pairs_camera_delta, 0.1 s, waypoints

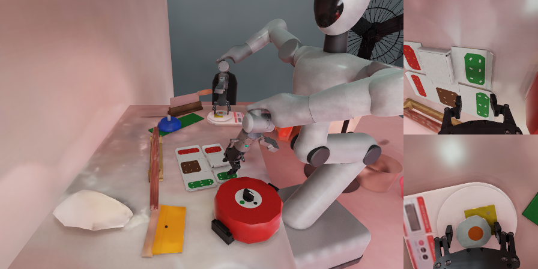R 117 -134 1407, -4 98 19, -98 -8 17, 70. L 102 119 914, -26 60 75, 23 80 -56, 49. Camera 646, -1 -86 -51

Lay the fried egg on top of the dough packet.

R: position x=+0 y=+0 z=+1 rotation rx=+0.1 ry=+0.0 rz=+0.1 grip=-21 | L: position x=+1 y=+1 z=+0 rotation rx=+0.0 ry=+0.0 rz=+0.0 grip=-1
